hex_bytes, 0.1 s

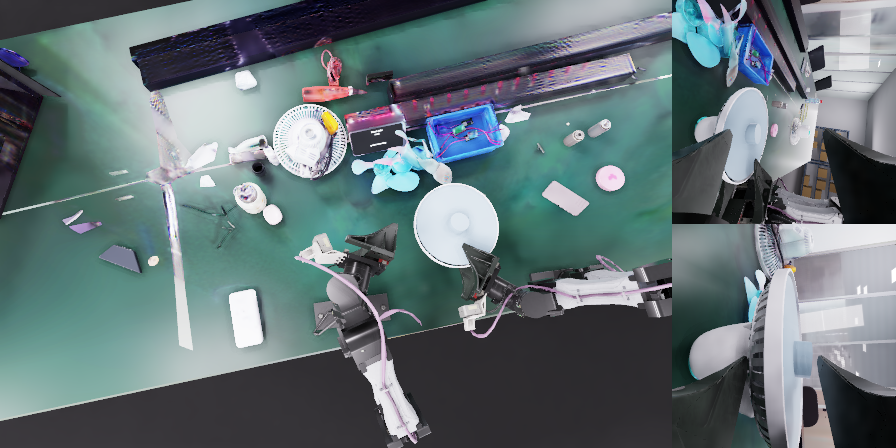R 315 954 77, -85 10 52, 1 -98 20, 66. L 101 817 106, 26 28 92, 22 -95 23, 87. Camera 1090, 0 99 16, 100 0 0

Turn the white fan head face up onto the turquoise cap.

7FF7DE80480080680BB8C8008008007F77F67FE000
